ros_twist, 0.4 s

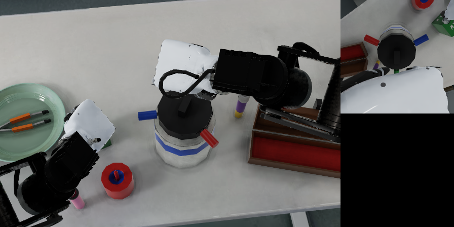R 476 2 227, 11 -3 -99, 46 89 2, 34, tips -27 115 187, -32 172 207, -38 125 157, -59 130 148, -79 136 140. L 437 200 107, 9 29 -95, 81 -58 -10, 44, tips 9 110 196, 11 186 203, 23 127 151, 45 133 145, 66 138 140. Camera 82 64 888, 47 -4 -88, -8 -100 0

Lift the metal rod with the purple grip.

right_twist: {linear: {x: 0.000, y: 0.000, z: 0.000}, angular: {x: 0.00, y: 0.00, z: 0.00}}
right_gripper: {position: 0.041}
right_thumb: {thumb_x: 0.000, thumb_y: 0.000, thumb_z: 0.000}
right_index: {index_x: 0.000, index_y: 0.000, index_z: 0.000}
right_middle: {middle_x: 0.000, middle_y: 0.000, middle_z: 0.000}
right_ring: {ring_x: 0.000, ring_y: 0.000, ring_z: 0.000}
right_little: {little_x: 0.000, little_y: 0.000, little_z: 0.000}
left_twist: {linear: {x: 0.000, y: 0.001, z: 0.018}, angular: {x: 0.00, y: 0.00, z: 0.00}}
left_gripper: {position: 0.050}
left_thumb: {thumb_x: 0.000, thumb_y: 0.000, thumb_z: 0.000}
left_index: {index_x: 0.000, index_y: 0.000, index_z: 0.000}
left_middle: {middle_x: 0.000, middle_y: 0.000, middle_z: 0.000}
left_ring: {ring_x: 0.000, ring_y: 0.000, ring_z: 0.000}
left_little: {little_x: 0.000, little_y: 0.000, little_z: 0.000}
